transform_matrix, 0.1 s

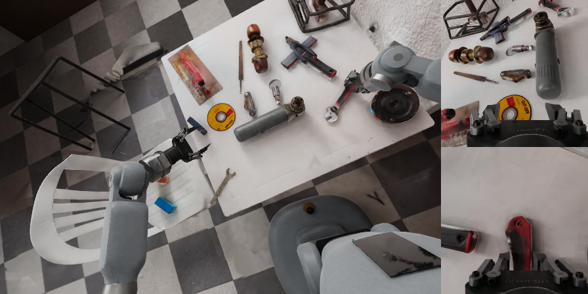R 532 -241 18, 27 -1 -96, -77 -60 -21, 32. L 487 314 169, 42 -64 -64, -90 -19 -39, 67. Camera 208 137 947, 27 16 -95, -26 -94 -23
right matrix: 0.581 -0.769 0.266 0.532 -0.797 -0.603 -0.005 -0.241 0.165 -0.210 -0.964 0.018; gripper: 0.032
left matrix: -0.128 -0.901 0.415 0.487 -0.740 -0.192 -0.645 0.314 0.660 -0.390 -0.642 0.169; gripper: 0.067

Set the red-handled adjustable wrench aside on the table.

right matrix: 0.580 -0.769 0.267 0.532 -0.797 -0.604 -0.006 -0.242 0.166 -0.209 -0.964 0.019; gripper: 0.053
left matrix: -0.128 -0.901 0.415 0.487 -0.739 -0.192 -0.646 0.314 0.662 -0.389 -0.641 0.169; gripper: 0.066
